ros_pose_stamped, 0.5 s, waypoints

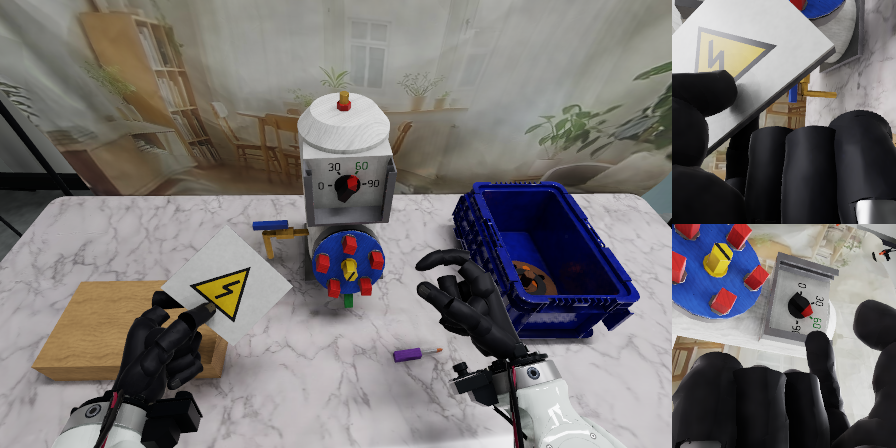R 417 -126 254, 23 86 46, -96 13 23, 25, tips -15 -140 196, -4 -167 190, -30 -138 95, -13 -136 83, 2 -128 80. L 390 157 240, 66 -67 34, 67 33 -66, 5, tips -22 160 178, -15 160 173, -29 139 86, -18 136 76, 1 130 70. Camera 166 -11 624, 68 0 -73, 0 -100 0
right_pose: {position: {x: 0.4166, y: -0.1264, z: 0.2538}, orientation: {x: -0.260, y: 0.448, z: 0.605, w: 0.605}}
right_gripper: {position: 0.0251}
right_thumb: {thumb_x: -0.0153, thumb_y: -0.1400, thumb_z: 0.1963}
right_index: {index_x: -0.0042, index_y: -0.1666, index_z: 0.1898}
right_middle: {middle_x: -0.0297, middle_y: -0.1376, middle_z: 0.0946}
right_ring: {ring_x: -0.0133, ring_y: -0.1364, ring_z: 0.0825}
right_little: {little_x: 0.0019, little_y: -0.1283, little_z: 0.0802}
left_pose: {position: {x: 0.3897, y: 0.1570, z: 0.2401}, orientation: {x: 0.003, y: 0.575, z: -0.580, w: 0.578}}
left_gripper: {position: 0.0050}
left_thumb: {thumb_x: -0.0223, thumb_y: 0.1604, thumb_z: 0.1783}
left_index: {index_x: -0.0150, index_y: 0.1604, index_z: 0.1727}
left_middle: {middle_x: -0.0290, middle_y: 0.1391, middle_z: 0.0857}
left_ring: {ring_x: -0.0179, ring_y: 0.1361, ring_z: 0.0758}
left_little: {little_x: 0.0011, little_y: 0.1304, little_z: 0.0697}

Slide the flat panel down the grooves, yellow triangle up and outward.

right_pose: {position: {x: 0.4166, y: -0.1261, z: 0.2539}, orientation: {x: -0.260, y: 0.447, z: 0.604, w: 0.606}}
right_gripper: {position: 0.0286}
right_thumb: {thumb_x: -0.0141, thumb_y: -0.1409, thumb_z: 0.1958}
right_index: {index_x: -0.0035, index_y: -0.1652, index_z: 0.1889}
right_middle: {middle_x: -0.0298, middle_y: -0.1376, middle_z: 0.0946}
right_little: {little_x: 0.0018, little_y: -0.1285, little_z: 0.0801}
left_pose: {position: {x: 0.4221, y: 0.0271, z: 0.2779}, orientation: {x: 0.264, y: 0.527, z: -0.584, w: 0.559}}
left_gripper: {position: 0.0000}
left_thumb: {thumb_x: -0.0228, thumb_y: 0.1610, thumb_z: 0.1781}
left_little: {little_x: 0.0010, little_y: 0.1305, little_z: 0.0696}
